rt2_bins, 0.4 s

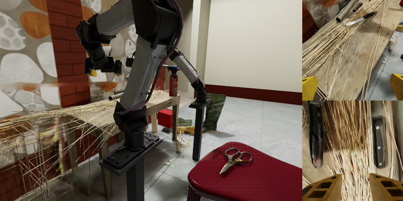R 465 -254 81, 9 4 -100, 98 -16 8, 35. L 275 191 222, 45 -66 -60, -82 -57 1, 94. Camera -296 668 288, 55 -80 -25, -82 -57 0

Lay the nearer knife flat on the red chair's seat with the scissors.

0 96 160 126 132 127 109 143 128 128 128 128 128 128 0
